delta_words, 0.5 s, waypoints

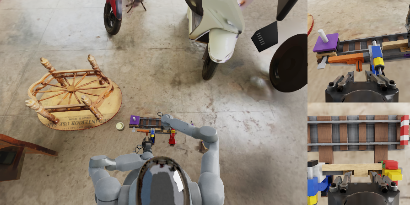R 93 1427 454, -1 100 4, 100 1 -7, 42. L -75 1426 393, -6 69 72, 99 16 -6, 26. Camera 1541, -1 88 47, 100 1 0

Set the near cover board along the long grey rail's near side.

R right 8 up 19 tipaway 1 ccw 1 open 1 L right 0 tipaway 0 close 1
